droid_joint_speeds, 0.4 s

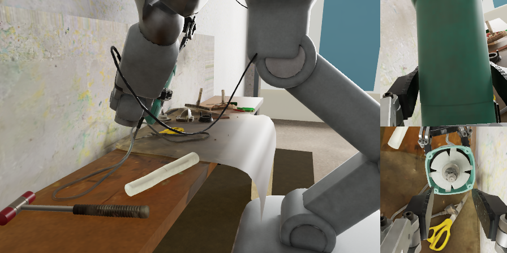R joints -113 -22 71 127 53 -20 -35, 342 -81 330, 14 57 -81, 98 5 20, 42. L joints 29 -36 51 -89 -31 -45 20, 366 7 200, 21 -98 -5, -94 -19 -29, 65. Camera -55 929 325, 31 -92 -25, -95 -32 0

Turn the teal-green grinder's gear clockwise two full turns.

[-0.02, -0.07, 0.01, -0.03, -0.20, 0.19, -0.06, 0.58, 0.16, -0.02, -0.23, 0.00, 0.02, 0.05, 0.12, 0.76]
